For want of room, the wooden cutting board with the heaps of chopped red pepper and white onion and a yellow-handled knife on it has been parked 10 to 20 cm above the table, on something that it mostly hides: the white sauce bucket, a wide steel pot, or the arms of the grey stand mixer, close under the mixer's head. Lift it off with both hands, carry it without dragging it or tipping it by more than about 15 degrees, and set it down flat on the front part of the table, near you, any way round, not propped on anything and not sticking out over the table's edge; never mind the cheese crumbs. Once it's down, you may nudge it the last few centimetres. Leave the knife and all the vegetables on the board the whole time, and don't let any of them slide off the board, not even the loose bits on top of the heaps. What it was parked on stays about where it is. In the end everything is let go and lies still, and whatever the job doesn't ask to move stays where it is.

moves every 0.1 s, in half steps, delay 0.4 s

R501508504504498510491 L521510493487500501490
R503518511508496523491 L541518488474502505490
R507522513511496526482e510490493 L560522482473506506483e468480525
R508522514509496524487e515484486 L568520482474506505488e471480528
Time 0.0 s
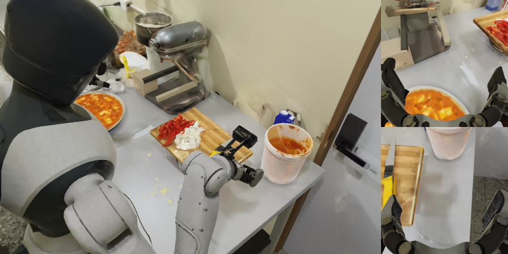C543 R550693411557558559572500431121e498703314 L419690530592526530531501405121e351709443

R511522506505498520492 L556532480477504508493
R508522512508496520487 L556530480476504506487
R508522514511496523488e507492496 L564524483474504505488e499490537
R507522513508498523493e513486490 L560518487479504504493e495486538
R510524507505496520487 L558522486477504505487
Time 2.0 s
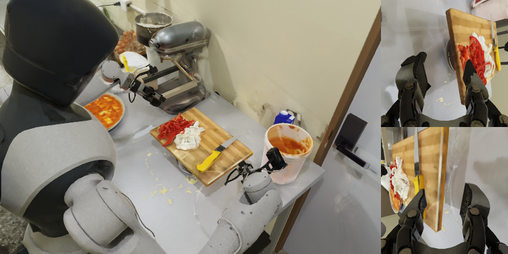C543 R552715425494557582552572454051e504702321 L477717519585550485532428438050e369701474

R501510507504498510500 L528506509489502503500
R500508508504498510500 L527504511490500501500
R497508508504498510500 L525500506490500501500
R498506507503498509500e511488497 L523498503492502500500
R497504506503498506500e513486493 L518498505493502498500e514482517
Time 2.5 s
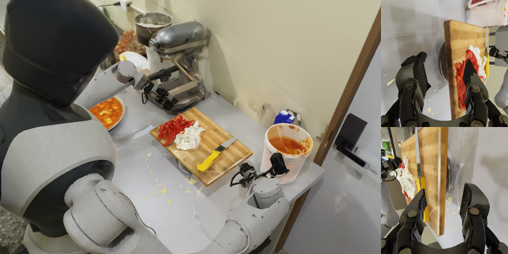C543 R552719429482550585541582460051e506701324 L489721520583550475534419451050e381698480

R503506500500498503500 L515498505494500500500e508482517
R501506501501498504500 L511502509497500503500
R498504504503498506500 L513498507496500501500
R497504506503498506500 L515498505494500500500
R498502504e509490495 L511496500
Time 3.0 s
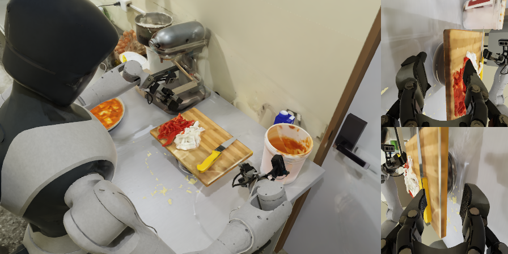C543 R551720430478547585536585462051e507700325 L493722520583548471534416457050e386696483

Re509490492 L506494500
R503502497 L503494500e497492508
L503494500e497492508
L500496503
L503494503
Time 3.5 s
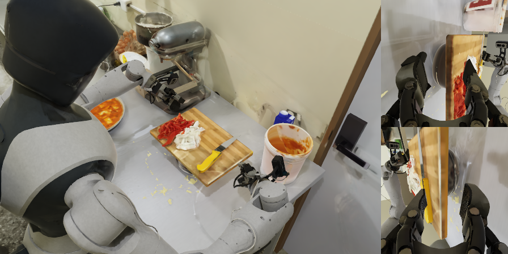C543 R551721431476545586534587464051e508700326 L495723521582548470535416459050e388694484

L503494503
hold
hold
hold
hold
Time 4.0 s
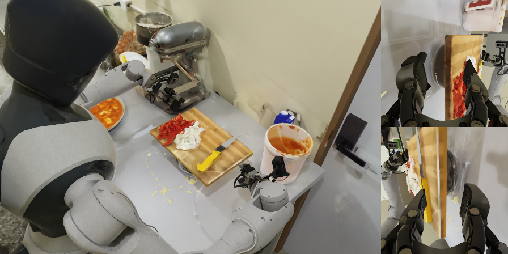C543 R551721431476545586534587464050e508699326 L495722521583548470534415459050e388694484

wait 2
R485508517 L512508483
R471516530 L523514467
R458518537 L527522453
R461518534 L522532454
R471514528 L518528464
R478512521 L512522472
R487506512 L505518482
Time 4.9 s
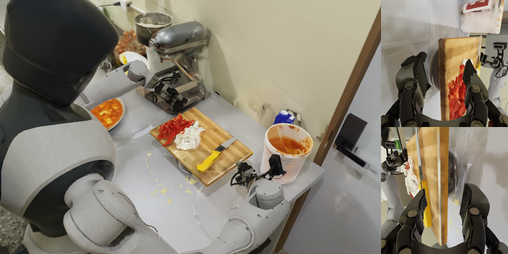C543 R547723435476545586534587464050e507700327 L500722517583547471533415458050e389694484

R490504507 L502516484
R493502504499500501460 L497514489500502503460
R494502503499500501460 L496514490500502503460
R497500503500500500463 L497512491499500501463
R497498503500500500474 L500504489497500500480
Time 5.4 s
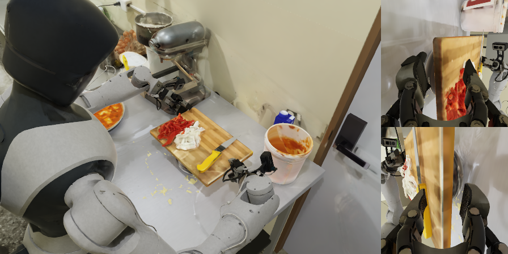C543 R543725440476545586534587464044e505702329 L503725513583548471534416458044e390696481

R497498503500500500474 L500502489497502500480
R496498501500498500474 L502500490497502500480
R496490501 L502492490
R496482501 L502484490
R496470504 L503470492
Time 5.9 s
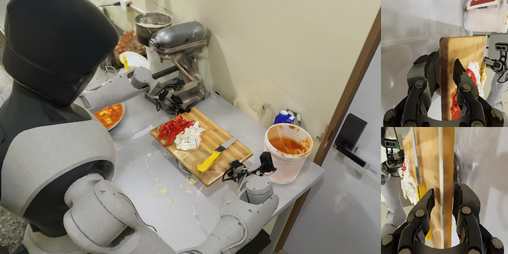C543 R543726440476546586534586463027e505702329 L503727513582549471535416458020e390697481

R496458504 L503458494
R496456504 L504456493
R497460506 L506458494
R497472506 L506468494
R497480506 L506478494
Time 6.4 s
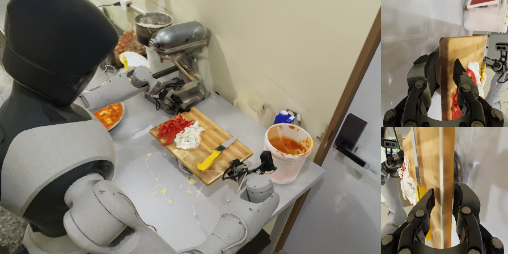C543 R543722439476547585533586461027e506702329 L502724512582550471537416459020e390696482

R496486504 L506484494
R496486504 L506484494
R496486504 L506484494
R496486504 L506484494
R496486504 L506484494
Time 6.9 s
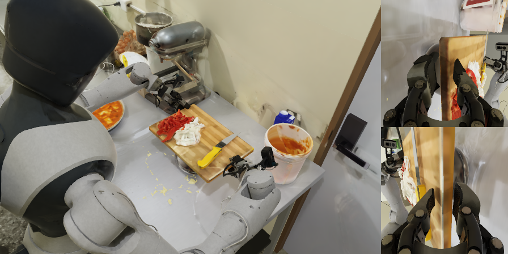C543 R543719439476547585534586462027e506701327 L502721512582550471537416459020e387696482

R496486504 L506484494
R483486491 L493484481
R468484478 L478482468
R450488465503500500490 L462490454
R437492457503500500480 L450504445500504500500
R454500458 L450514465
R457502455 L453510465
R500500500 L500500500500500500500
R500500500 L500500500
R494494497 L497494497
